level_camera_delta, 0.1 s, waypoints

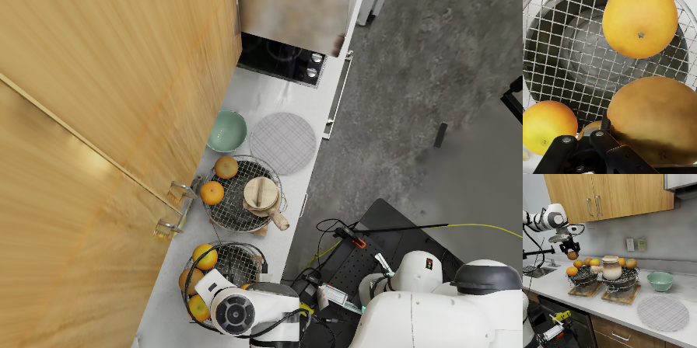R -99 1039 -67, -15 99 0, -3 0 -100, 70. Camera 1510, 0 96 27, 100 0 0

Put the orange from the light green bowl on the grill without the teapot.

R498537457495502499460
